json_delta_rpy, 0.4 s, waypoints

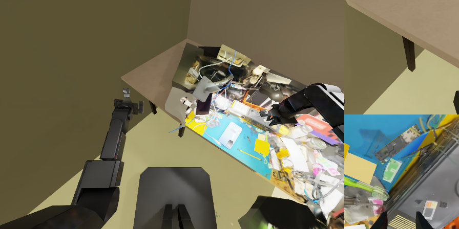R 474 -491 82, -1 -5 -100, 100 -3 -1, 25. L 601 260 78, 83 7 -55, 0 -99 -13, 99. Base. Camera 219 26 597, 50 0 -86, 0 -100 0

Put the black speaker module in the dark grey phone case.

{"right": {"position": {"x": 0.1, "y": 26.1, "z": -10.7}, "rotation": {"roll": 2.0, "pitch": -0.7, "yaw": -32.3}, "grip": 0.26}, "base": {"forward": 0.0, "left": 0.0, "turn_left": 0.1}}
